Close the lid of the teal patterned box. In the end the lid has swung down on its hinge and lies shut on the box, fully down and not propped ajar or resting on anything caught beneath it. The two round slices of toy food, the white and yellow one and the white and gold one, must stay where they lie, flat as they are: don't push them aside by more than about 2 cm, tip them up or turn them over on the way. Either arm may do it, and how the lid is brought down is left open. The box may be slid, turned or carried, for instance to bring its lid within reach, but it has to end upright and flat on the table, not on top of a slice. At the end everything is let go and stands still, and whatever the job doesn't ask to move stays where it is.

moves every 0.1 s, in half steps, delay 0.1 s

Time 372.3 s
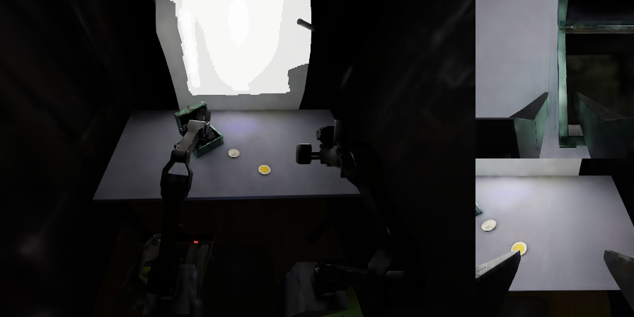C550 R570638374497566575600501504087 L448691427464583542577500564027

L500474497502502499500
L498450494503504500500
L485436494515514506473
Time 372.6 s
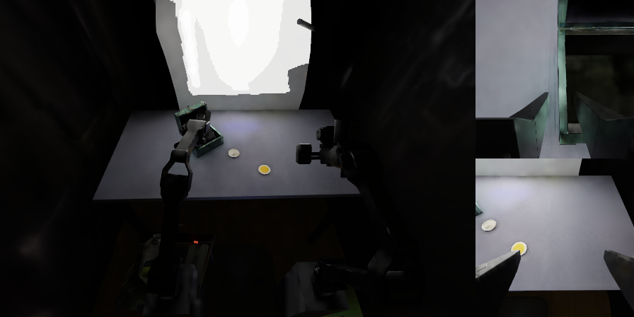C550 R570638374497566575600501504087 L448688426465583543577500563027

L472440497526524510473
L457452504536534512488
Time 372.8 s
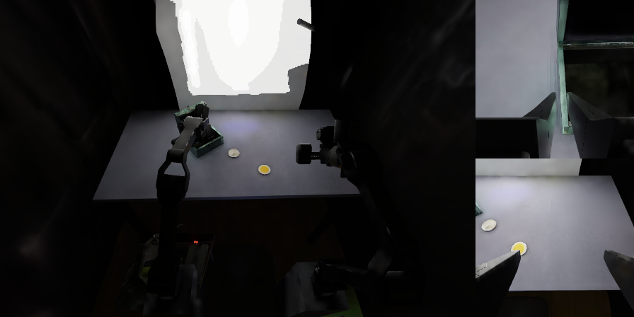C550 R570638374497566575600501504087 L446682426466579550581498559006

L448460509540540514500
L445464521545544515500
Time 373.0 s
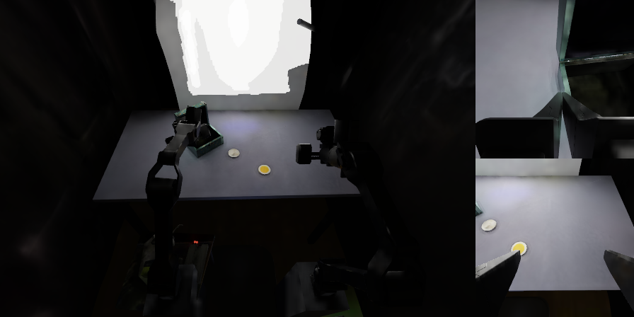C550 R570638374497566575600501504087 L440676427472568568589493544000

L446466531548548518500
L448468537548548518500
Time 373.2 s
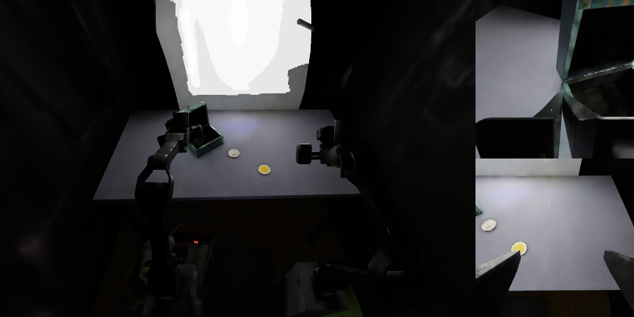C550 R570638374497566575600501504087 L434673430481555582596491528000

L449468539548548518500
L444466548548548518500
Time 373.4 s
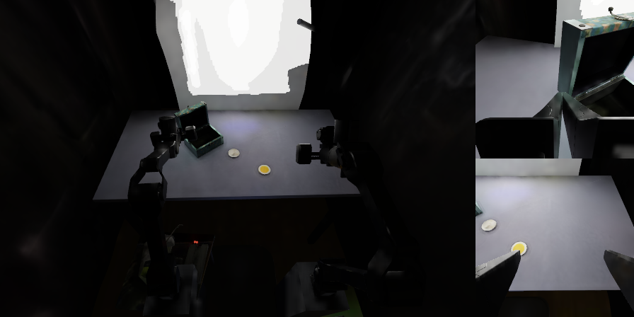C550 R570638374497566575600501504087 L429670435493539592599494510000

L439468555547546516500
L445470550530530512500
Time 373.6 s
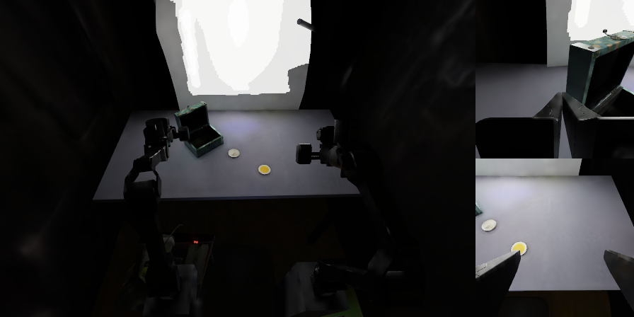C550 R570638374497566575600501504087 L422667441508523597600498493000

L452474542514514504500
L476484525
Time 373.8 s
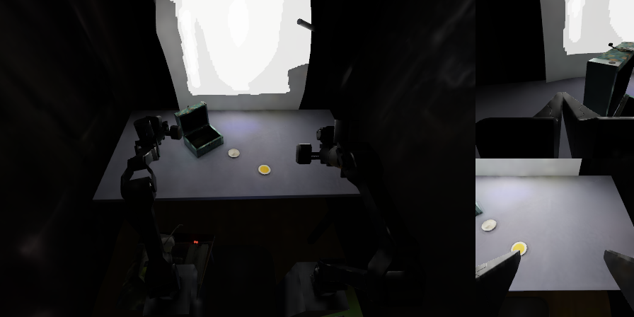C550 R570638374497566575600501504087 L418665444512518598599500488000

L492496509
hold
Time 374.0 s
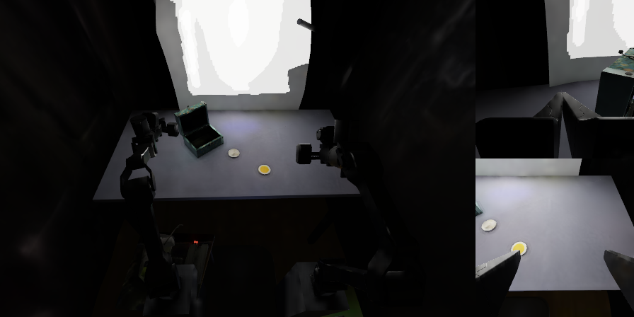C550 R570638374497566575600501504087 L416664446513517598599500487000

hold
hold
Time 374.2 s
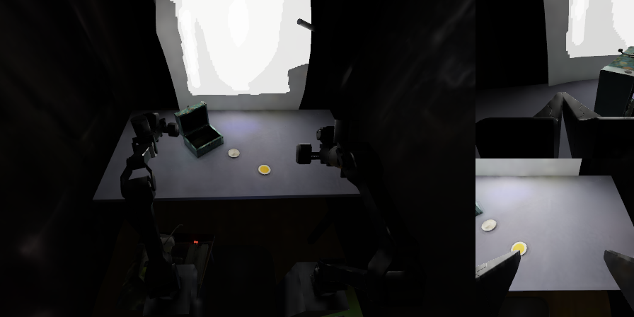C550 R570638374497566575600501504087 L417665446513518598599500486000

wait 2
L508502522
L514506543500504500500
